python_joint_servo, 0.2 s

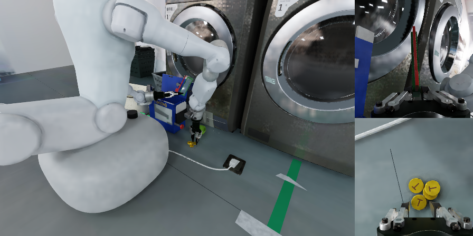R joints 5 58 -95 70 -31 12 -35, 399 -226 17, 0 0 -100, 27 96 0, 36. L joints 39 -56 39 -77 -57 -36 22, 457 -66 310, 54 -83 13, -83 -49 26, 13. Camera -395 -740 728, 67 56 -49, 64 -77 0
right.servo_j([0.082, 1.006, -1.661, 1.227, -0.546, 0.212, -0.608])
right.gripper.move(0.036)
left.servo_j([0.686, -0.970, 0.680, -1.336, -0.991, -0.631, 0.377])
left.gripper.move(0.013)

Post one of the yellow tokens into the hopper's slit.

right.gripper.move(0.031)
left.gripper.move(0.000)
